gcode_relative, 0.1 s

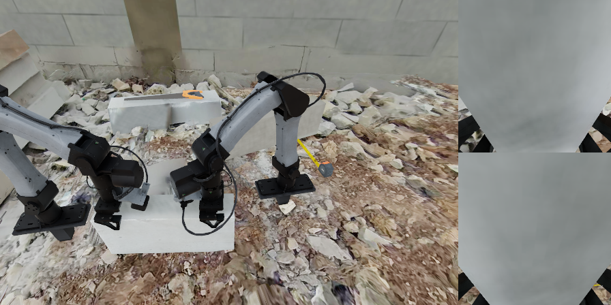R -109 -119 164, 1 -1 -100, 99 -15 1, 92. L -65 159 165, 0 1 -100, -99 15 0, 92. Camera -553 -90 783, 75 -13 -65, -18 -98 0

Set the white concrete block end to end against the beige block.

T1 G91 G1 X-3.0 Y8.4 Z17.8 A3.1 B1.1 C0.0 S50.7
T2 G91 G1 X-2.8 Y-10.8 Z18.4 A-3.5 B0.8 C0.0 S51.0
